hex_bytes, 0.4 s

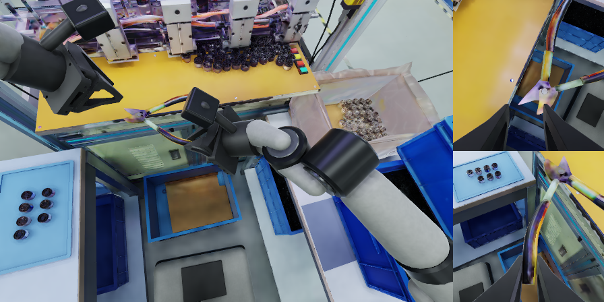R -34 364 167, -79 60 17, 21 1 98, 13. L -173 305 234, 41 84 35, 61 3 -79, 30. Camera 652, 8 92 39, 100 -9 0

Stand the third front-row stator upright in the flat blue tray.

7619866416DF7AB8CEFFF8A97D68B48B389176AA84
